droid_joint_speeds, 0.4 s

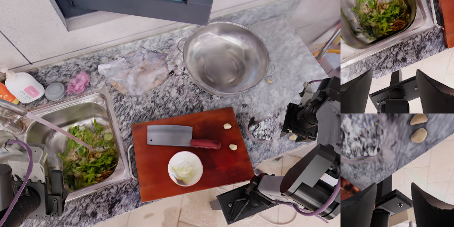R joints -52 82 58 -59 0 -12, 137 -496 90, 9 -11 -99, -65 -76 2, 50. L joints -24 60 82 -76 0 1, 188 227 272, 53 -23 -82, -41 -91 -1, 64. Camera 46 -25 859, 37 -13 -92, -34 -94 0

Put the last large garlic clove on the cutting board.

[-0.22, 0.32, -0.07, 0.44, 0.02, 0.39, 0.42, 0.00, 0.00, 0.00, 0.00, 0.00, 0.00, 0.26]
